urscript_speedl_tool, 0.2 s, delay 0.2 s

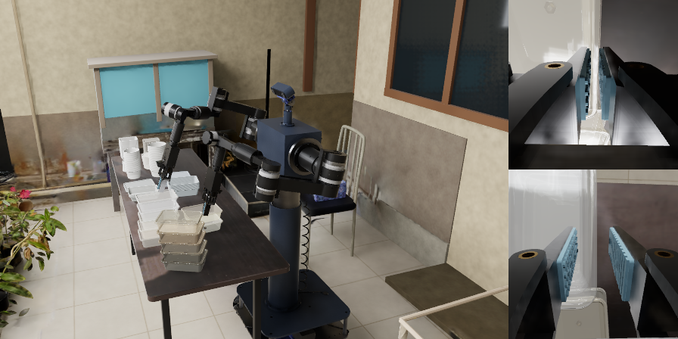R -424 775 1882, -31 94 -14, -39 1 92, 25. L -225 891 1869, -25 96 -13, 45 -1 -89, 6. Base. Camera 1009, 0 34 94, 100 0 0

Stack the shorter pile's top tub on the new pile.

speedl(in_tool([0.000, 0.000, 0.000, 0.00, 0.00, 0.00]), a=5) # right
rq_move(180) # right
speedl(in_tool([0.003, 0.000, 0.016, 0.00, 0.00, 0.00]), a=5) # left
rq_move(255) # left
set_base([0.000, 0.000, 0.00])
